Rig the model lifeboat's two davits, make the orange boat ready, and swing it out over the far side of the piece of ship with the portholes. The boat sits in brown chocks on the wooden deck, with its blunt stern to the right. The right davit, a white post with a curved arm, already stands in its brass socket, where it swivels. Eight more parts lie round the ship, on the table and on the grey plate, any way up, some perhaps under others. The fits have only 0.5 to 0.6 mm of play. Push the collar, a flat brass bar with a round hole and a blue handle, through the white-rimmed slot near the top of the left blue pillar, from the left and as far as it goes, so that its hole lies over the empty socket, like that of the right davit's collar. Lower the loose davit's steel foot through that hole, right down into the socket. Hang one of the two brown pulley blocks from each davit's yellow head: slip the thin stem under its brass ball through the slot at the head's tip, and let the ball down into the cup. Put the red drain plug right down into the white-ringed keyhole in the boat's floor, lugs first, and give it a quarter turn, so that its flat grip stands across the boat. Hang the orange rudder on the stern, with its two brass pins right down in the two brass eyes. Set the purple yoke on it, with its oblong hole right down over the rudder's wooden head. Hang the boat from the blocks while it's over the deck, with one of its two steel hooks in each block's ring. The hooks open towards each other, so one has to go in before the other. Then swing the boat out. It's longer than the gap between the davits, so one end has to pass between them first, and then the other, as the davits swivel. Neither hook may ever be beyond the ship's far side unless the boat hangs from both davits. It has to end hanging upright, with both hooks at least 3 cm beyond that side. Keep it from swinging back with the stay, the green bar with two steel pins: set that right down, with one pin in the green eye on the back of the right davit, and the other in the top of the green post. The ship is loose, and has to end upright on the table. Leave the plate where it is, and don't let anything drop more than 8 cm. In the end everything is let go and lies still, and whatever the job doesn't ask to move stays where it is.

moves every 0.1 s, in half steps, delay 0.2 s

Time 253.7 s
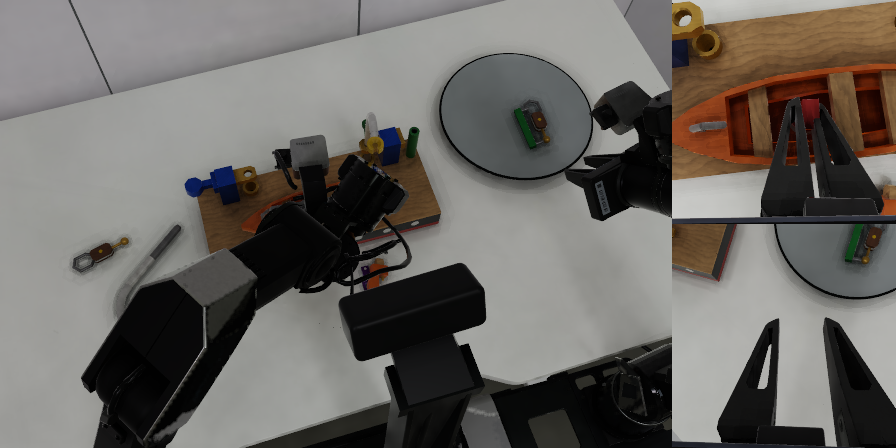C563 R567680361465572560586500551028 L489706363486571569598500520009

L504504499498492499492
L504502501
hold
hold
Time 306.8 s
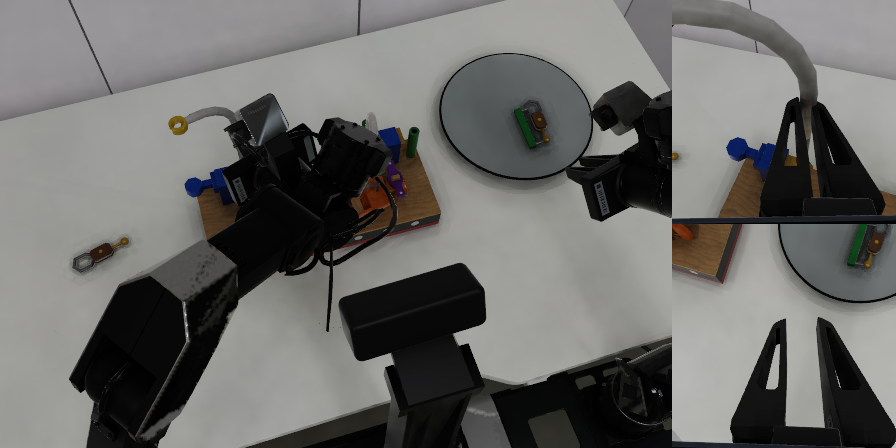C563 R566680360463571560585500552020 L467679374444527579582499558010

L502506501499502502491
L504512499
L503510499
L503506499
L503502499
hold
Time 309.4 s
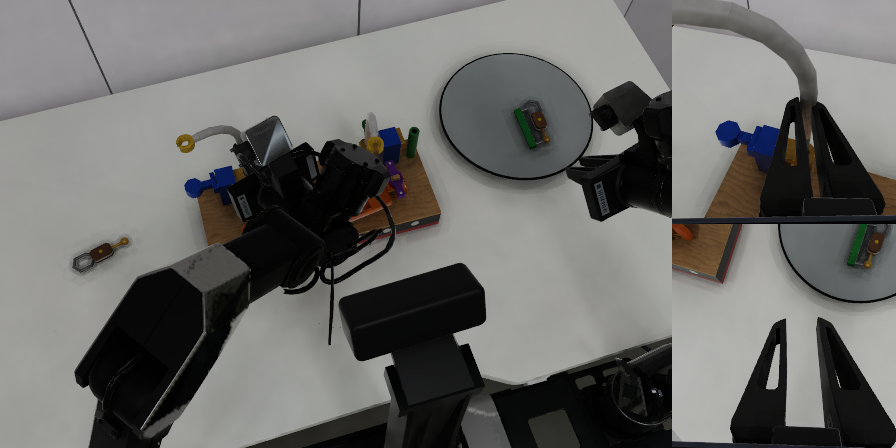C563 R566680360463571560585500552020 L468688373445526579582500557010

L500518500
L500514500
L499514502
L499514502
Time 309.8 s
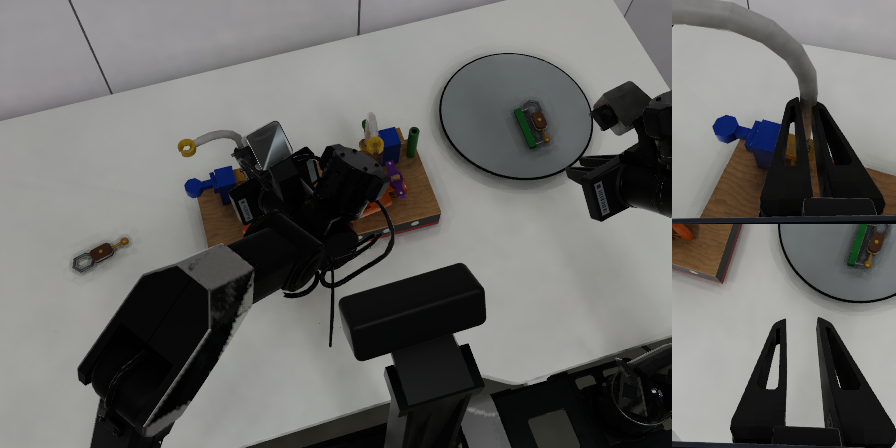C563 R566680360463571560585500552020 L468690373445526579582500557010

L499518502
L500514500
L500514500
L499514502
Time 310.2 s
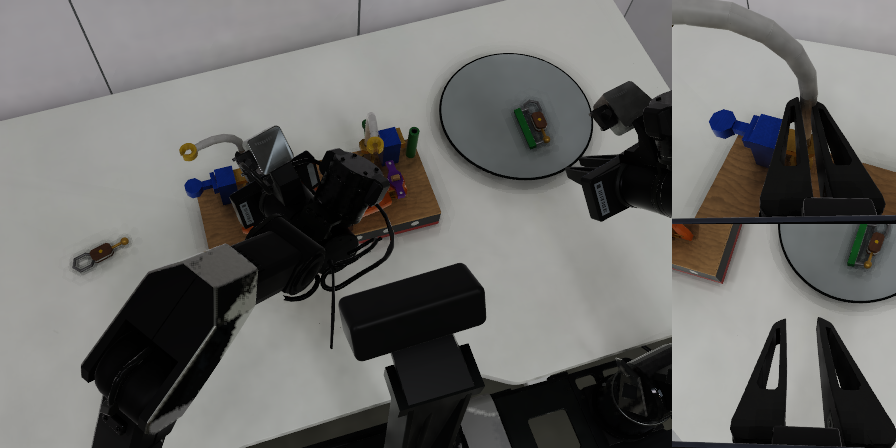C563 R566680360463571560585500552020 L468692373445526579582500557010

L499518502
L499514502
L499510502
L499504502
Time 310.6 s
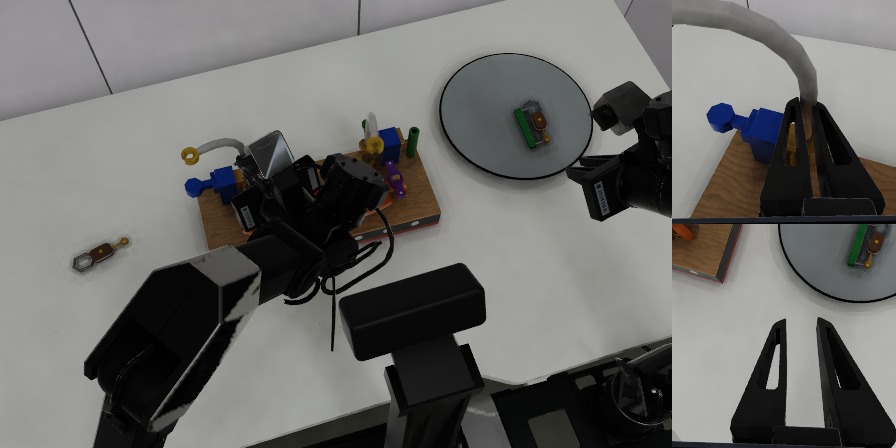C563 R566680360463571560585500552020 L468694373445526579582500557010

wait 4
L500502500500500500514
L500502500500500500513
L500502500499500502511
hold
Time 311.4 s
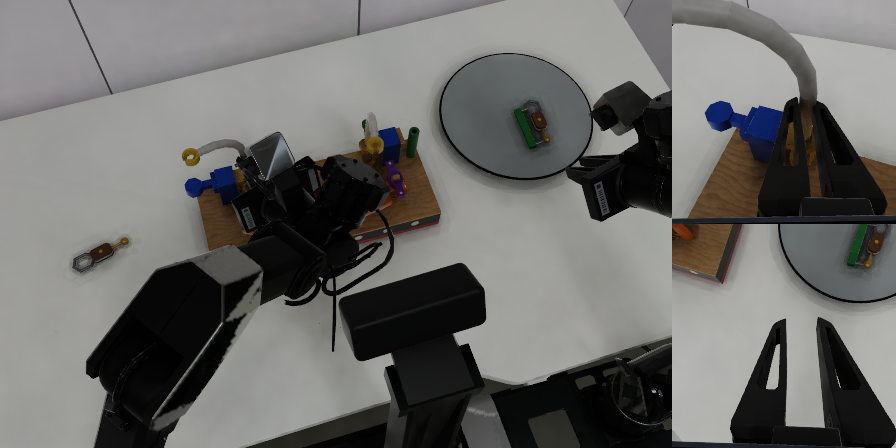C563 R566680360463571560585500552020 L468695373445526579582500557016

L508496488
L513492479
L518490476
L517486480
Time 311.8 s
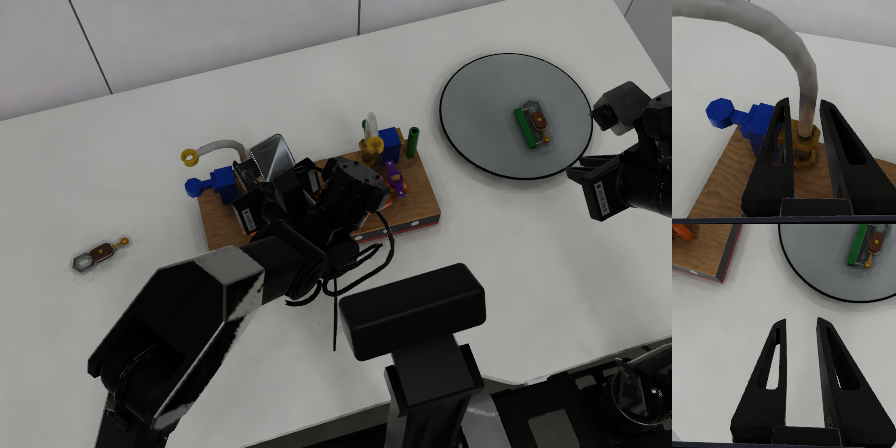C563 R566680360463571560585500552020 L468696372444526579582501557022

L514488483
L511490485
L511490487
L511488487
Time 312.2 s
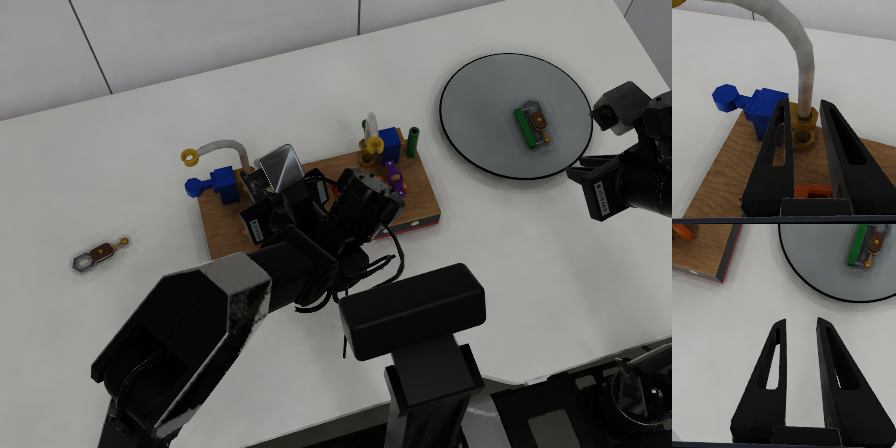C563 R566680360463571560585500552020 L471695369445526579582501557022

L511488487
L509490490
L506494495
L503494499
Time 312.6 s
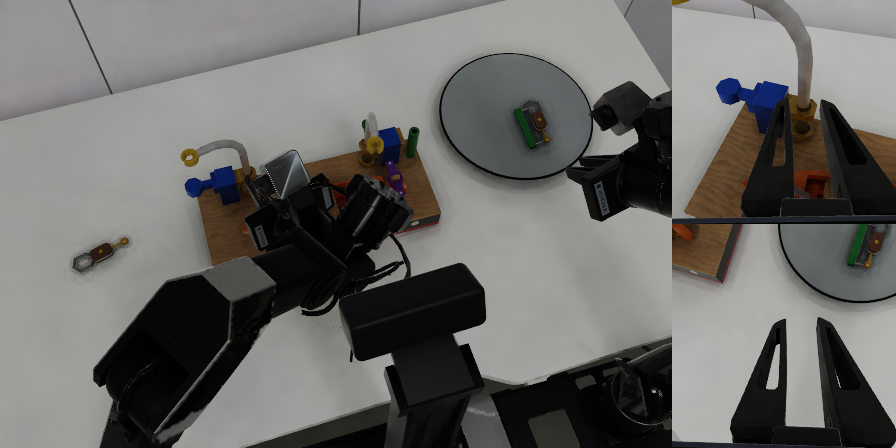C563 R566680360463571560585500552020 L472694367445526579582501557022

L501496498
L501496498
L501496498
L503496499
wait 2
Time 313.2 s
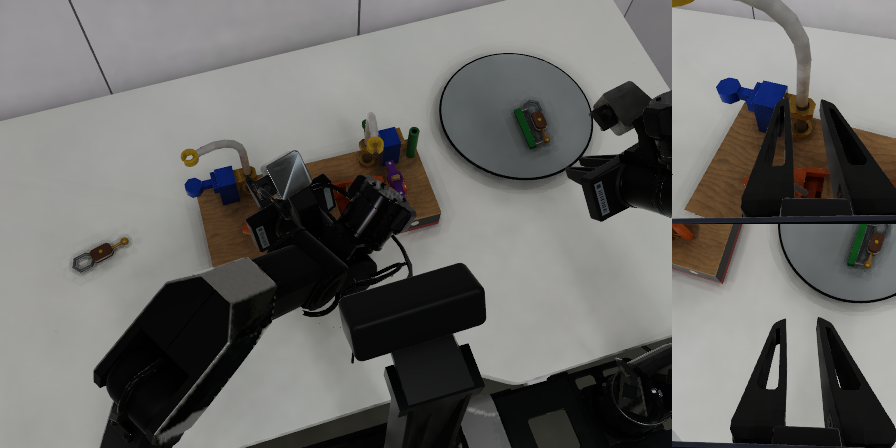C563 R566680360463571560585500552020 L472694366445526579582501557022

hold
hold
L489500496489504503518
L479502493479510506518
L469500486472514508510
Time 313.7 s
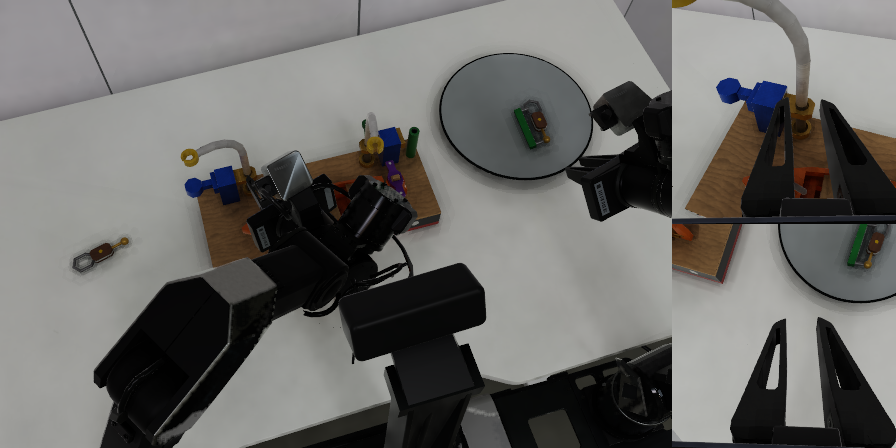C563 R566680360463571560585500552020 L473694366445527579582502557026

L462500482470516509500
L462500475468516509500
L462498473470516507500
L464500468470518507500
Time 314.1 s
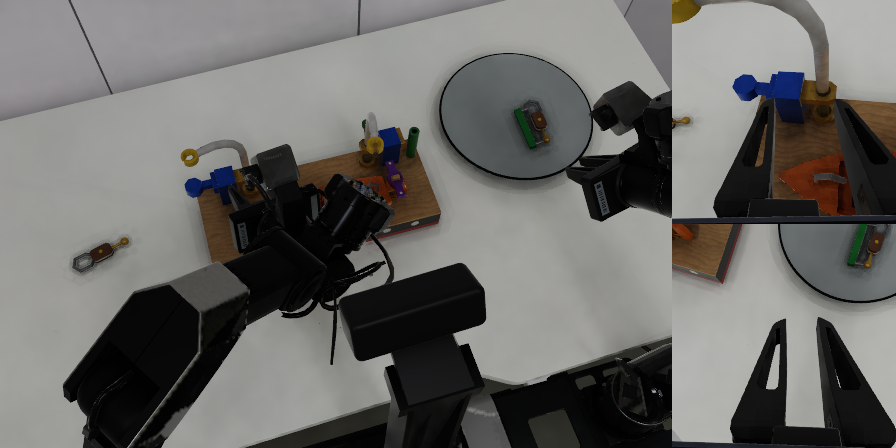C563 R566680360463571560585500552020 L468695363452539578588517545039

L465502466470520507500
L466504462468520507500
L465502459471520506500
L468504456471522506500
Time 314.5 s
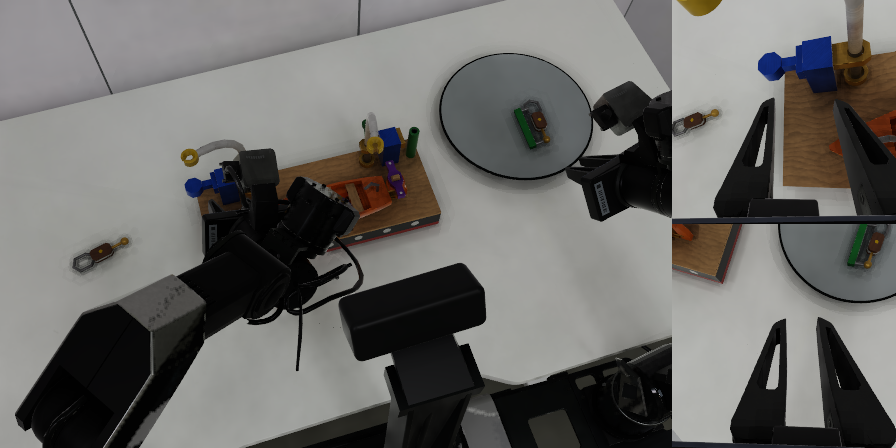C563 R566680360463571560585500552020 L463697357460554574591531527039

L467504452472522504500
L470504450472522504500
L470504450472522504500
L470508457472522504500
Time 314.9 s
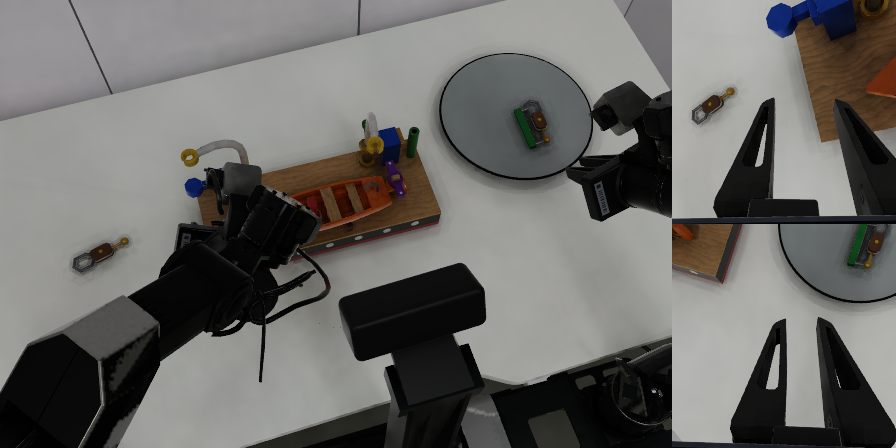C563 R566680360463571560585500552020 L458699349469568567592538504039

L466510462473522506500
L463512471472520510500
L462514480470518514500
L461516490470516516500
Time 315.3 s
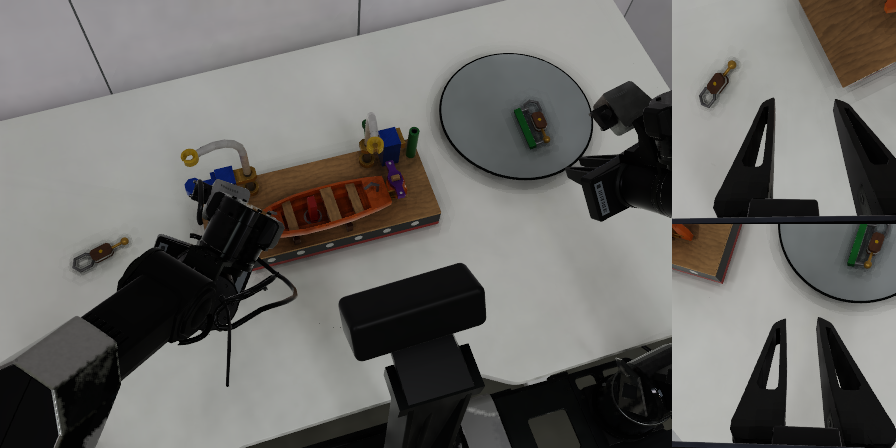C563 R566680360463571560585500552020 L453701341477579556589540480039

L462518494470516516500
L461520496469518513500
L461520496469518513500
L461518496469516511500
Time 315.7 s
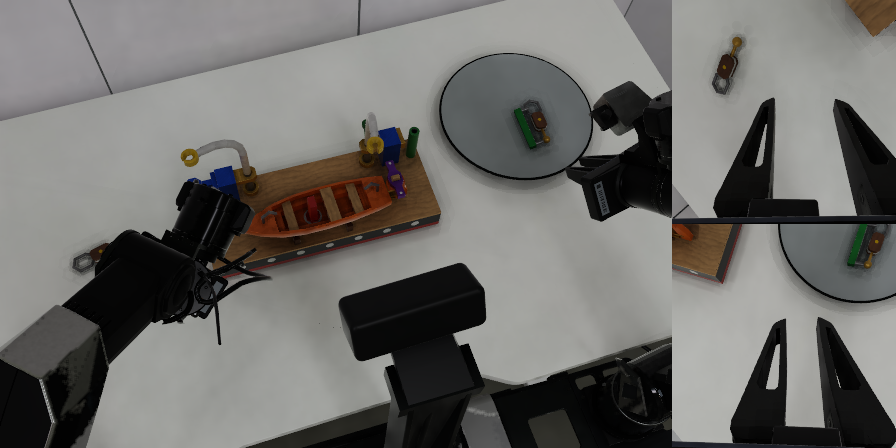C563 R566680360463571560585500552020 L446703338475587543580543459039

L462520494465516510500
L460518494466518508500
L461518492467518504500
L461516490466518502500
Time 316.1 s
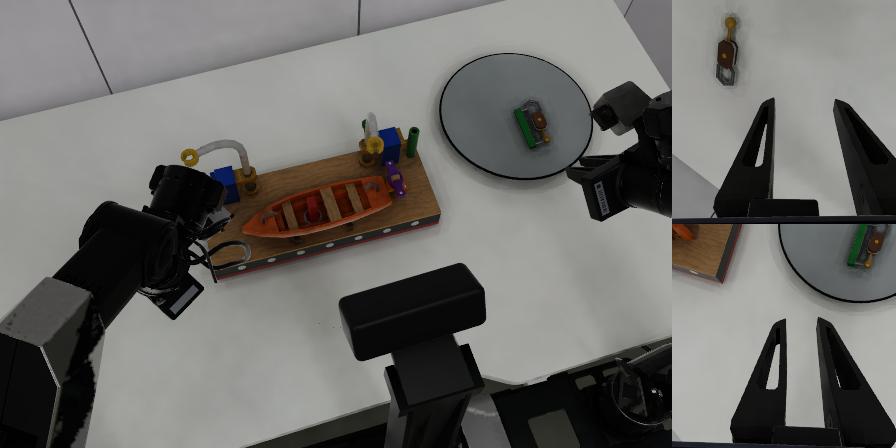C563 R566680360463571560585500552020 L439706336473592527570538439039

L461514490466518502500
L460514494466518500500
L461514498466518495500
L460512527472512495500
